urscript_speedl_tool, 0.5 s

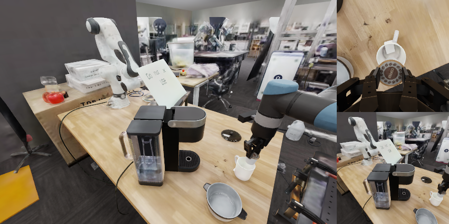R 338 436 392, 0 100 1, 92 0 39, 35. Camera 594, -2 50 86, 100 3 0

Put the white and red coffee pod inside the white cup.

speedl(in_tool([0.007, 0.000, 0.074, 0.00, 0.00, 0.00]), a=5)
rq_move(255)
